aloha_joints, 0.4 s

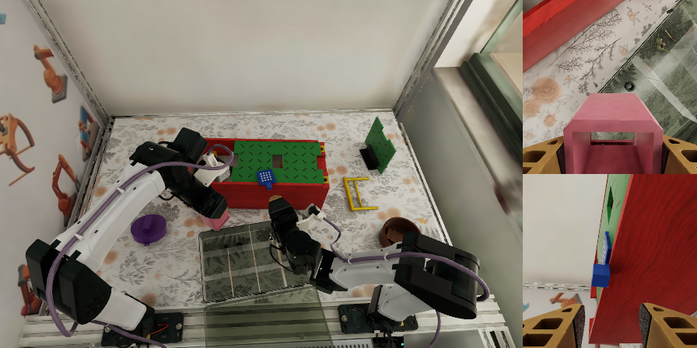R joints 63 85 23 53 47 89, 271 -47 157, 96 27 -11, -6 -17 -98, 36. L joints -28 89 84 -74 15 9, 253 120 185, 4 -34 -94, -61 -75 25, 54. Camera -102 16 879, 54 -3 -84, -5 -100 1
[-0.487, 1.551, 1.474, -1.292, 0.260, 0.154, 0.58, 1.096, 1.491, 0.405, 0.931, 0.813, 1.554, 0.39]

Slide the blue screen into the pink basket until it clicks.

[-0.487, 1.551, 1.474, -1.292, 0.260, 0.154, 0.14, 1.094, 1.597, 0.382, 1.195, 0.835, 1.577, 0.39]
